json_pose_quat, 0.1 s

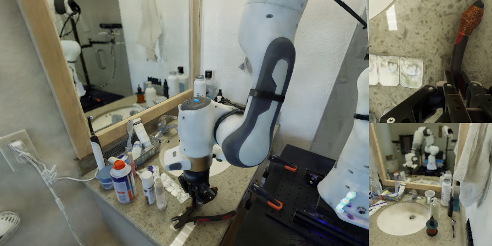R 347 288 21, -2 -1 -100, -100 -3 2, 14. Camera 115 596 524, 59 -65 -48, -75 -66 -2
{"arm": {"position": [0.347, 0.288, 0.021], "rotation": [0.009, 0.718, -0.696, -0.005], "gripper": 0.014}}

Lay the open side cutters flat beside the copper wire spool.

{"arm": {"position": [0.345, 0.245, 0.067], "rotation": [0.004, 0.636, -0.771, -0.003], "gripper": 0.000}}
